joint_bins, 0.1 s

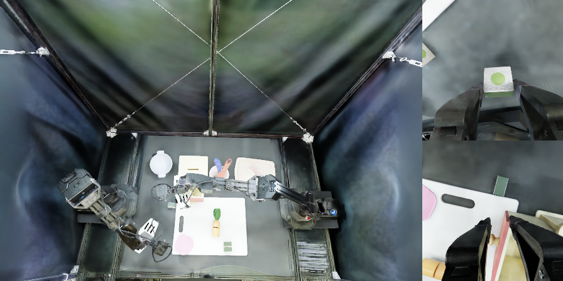R joints -5 45 -48 11 75 -20, 13 147 137, -16 32 -93, 96 26 -8, 19. L joints -44 -3 44 14 59 -22, -115 279 54, 29 -2 -96, -82 51 -26, 37. Camera -212 11 1236, 44 -1 -90, 2 -100 2

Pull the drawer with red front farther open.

129 118 142 121 127 140 108 130 126 129 127 126 118 100
